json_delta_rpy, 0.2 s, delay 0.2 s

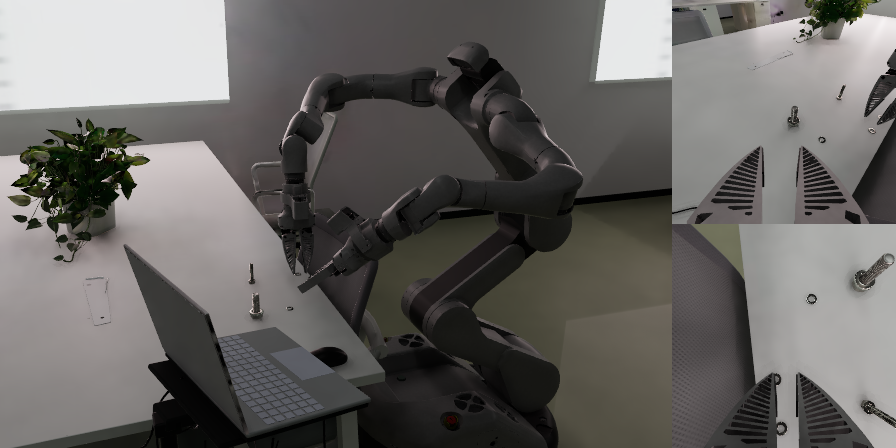R 516 -6 54, 4 22 -97, 99 -14 0, 26. L 578 277 143, 54 -53 -65, -70 -71 0, 46. Camera 1030 1682 829, -33 -88 -34, -94 35 0

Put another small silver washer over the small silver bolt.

{"right": {"position": {"x": -1.1, "y": 0.9, "z": -4.6}, "rotation": {"roll": -0.2, "pitch": -0.2, "yaw": 0.2}, "grip": 0.23}, "left": {"grip": 0.39}}
